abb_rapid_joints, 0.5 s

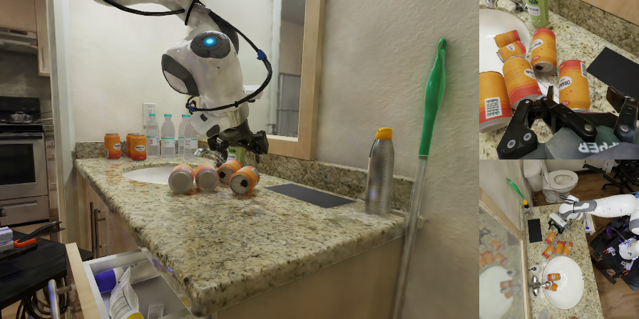R joints -63 29 0 -106 65 131 60, 424 -552 99, 73 10 -68, 13 -99 0, 81. Camera -294 -838 211, 92 38 -15, 38 -92 3
MoveAbsJ [-63.3,29.2,-0.1,-106.1,65.2,131.1,60.5], vmax, fine, tool0;
g_MoveTo 80.6;

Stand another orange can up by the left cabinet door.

MoveAbsJ [-63.6,33.6,1.0,-104.7,67.4,132.7,57.0], vmax, fine, tool0;
